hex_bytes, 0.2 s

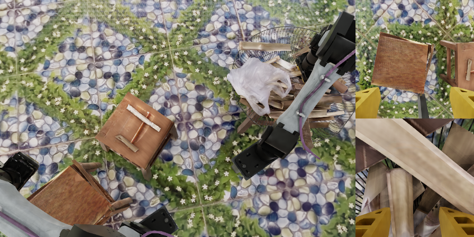R 509 1045 497, 13 99 2, 25 -2 -97, 43. L -407 732 61, -23 96 18, 59 -1 81, 64. Camera 1348, 0 96 28, 100 0 0

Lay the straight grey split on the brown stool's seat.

7ED7F18297E77E98018D2800800800800800800500
